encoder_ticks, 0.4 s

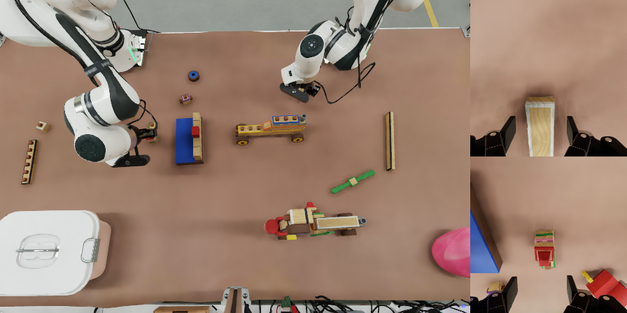R joints -5 25 26 -113 0 106 18, 420 -335 109, -54 -3 -84, 7 -100 -1, 63. L joints -34 6 -15 -162 -3 153 -12, 180 302 16, -22 15 -96, -56 -83 0, 64. Camera 830 28 933, -35 -2 -94, 0 100 -2
1989,2336,2346,767,2046,3250,2257,63,1662,2112,1877,200,2015,3784,1911,64

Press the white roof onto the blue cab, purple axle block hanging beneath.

1989,2336,2346,767,2046,3250,2257,64,1662,2105,1878,199,2012,3781,1913,23
